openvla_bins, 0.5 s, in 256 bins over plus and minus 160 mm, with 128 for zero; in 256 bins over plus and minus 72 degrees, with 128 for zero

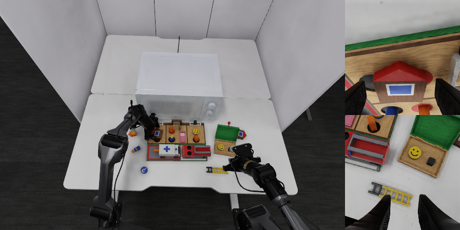R 279 203 917, -15 0 99, 97 -20 15, 30. L -96 100 1156, 36 55 75, 17 -84 52, 75. Camera 1073, 2 -52 -85

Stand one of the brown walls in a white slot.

128 128 128 128 128 128 81 128 128 128 127 128 128 181
